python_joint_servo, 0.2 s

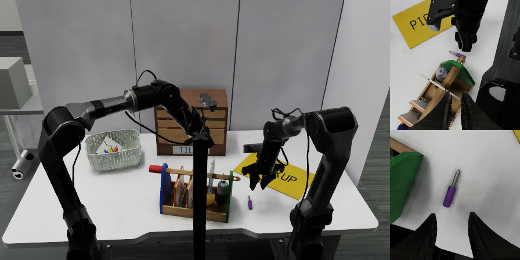R joints 16 85 -40 10 45 -7, 220 -212 91, 4 16 -99, 27 -95 -14, 32. L joints -61 85 -80 -7 55 19, 183 -44 294, 17 -54 -82, -95 -31 1, 9. Camera -657 28 870, 84 -3 -54, -4 -100 0
right.servo_j([0.285, 1.491, -0.690, 0.173, 0.785, -0.118])
right.gripper.move(0.032)
left.servo_j([-1.056, 1.480, -1.399, -0.124, 0.966, 0.330])
left.gripper.move(0.009)

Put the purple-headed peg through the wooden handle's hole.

right.servo_j([0.277, 1.504, -0.631, 0.224, 0.732, -0.017])
right.gripper.move(0.033)
left.servo_j([-1.056, 1.480, -1.399, -0.124, 0.964, 0.330])
